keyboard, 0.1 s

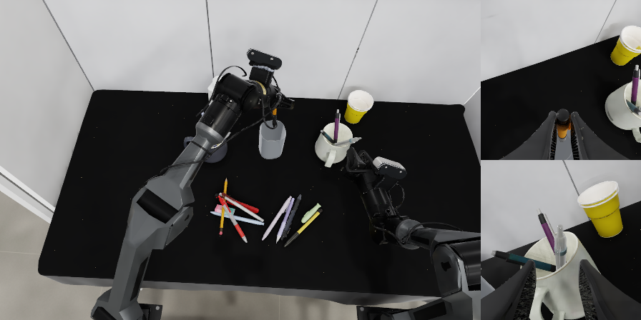R 309 779 442, -10 17 98, 89 45 2, 32. L 86 665 541, 41 72 56, 87 -13 -47, 10. Camera 900, 1 88 48, 100 -1 0

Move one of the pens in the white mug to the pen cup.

R> a1 f1 w8 x1 L> d1 f13 w1 k1 j1 x3
